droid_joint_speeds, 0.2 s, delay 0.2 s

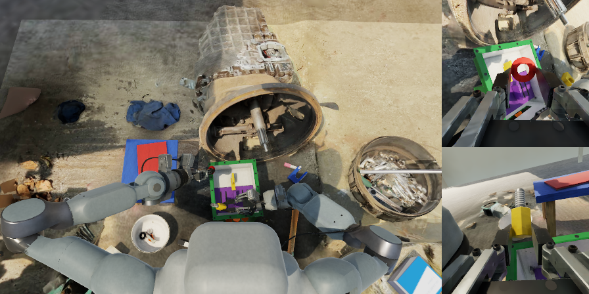R joints -37 48 -40 76 45 23 -57, 300 22 242, -12 98 -17, 98 9 -16, 24. L joints -10 -24 79 -117 -118 8 -14, 423 76 320, 41 -60 -69, -23 -80 55, 32. Camera 7 17 1583, 38 1 -93, 2 -100 -1

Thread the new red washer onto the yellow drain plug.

[0.00, 0.00, 0.00, 0.00, 0.00, 0.00, 0.00, 1.00, 0.04, 0.13, 0.06, -0.02, 0.21, 0.04, 0.27, 0.82]
